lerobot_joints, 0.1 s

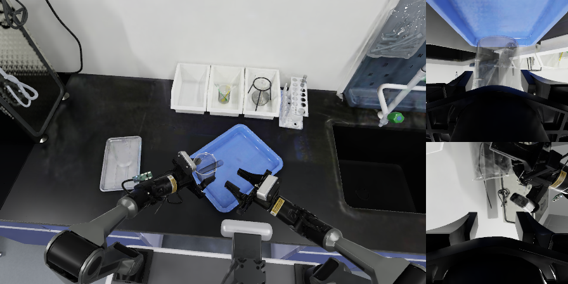R joints 43 70 -25 -24 -40 26, 224 -12 263, 53 84 -4, -84 54 11, 45. L joints -20 75 -28 65 -29 -49, 287 88 175, 59 -69 -42, 76 65 -1, 69. Camera -100 42 975, 53 3 -85, 8 -100 2
{"right_j1.pos": 42.7, "right_j2.pos": 69.7, "right_j3.pos": -25.3, "right_j4.pos": -24.3, "right_j5.pos": -40.3, "right_j6.pos": 25.9, "right_grip.pos": 52, "left_j1.pos": -20.0, "left_j2.pos": 75.1, "left_j3.pos": -28.3, "left_j4.pos": 64.5, "left_j5.pos": -29.4, "left_j6.pos": -49.1, "left_grip.pos": 80}

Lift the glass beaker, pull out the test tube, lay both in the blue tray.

{"right_j1.pos": 43.6, "right_j2.pos": 78.2, "right_j3.pos": -28.5, "right_j4.pos": -19.6, "right_j5.pos": -45.5, "right_j6.pos": 18.7, "right_grip.pos": 52, "left_j1.pos": -19.7, "left_j2.pos": 74.2, "left_j3.pos": -28.9, "left_j4.pos": 66.2, "left_j5.pos": -29.1, "left_j6.pos": -50.9, "left_grip.pos": 75}
